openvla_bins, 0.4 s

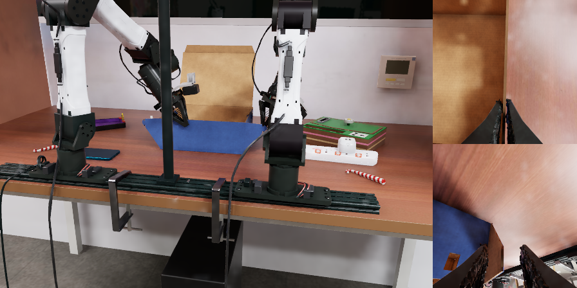R 147 -52 1065, -34 93 13, 43 27 -86, 30. L -92 -64 1093, 56 81 16, -19 31 -93, 3. Camera 367, 1 -95 -31

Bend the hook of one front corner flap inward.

128 128 128 128 128 128 77 128 128 128 128 128 128 0
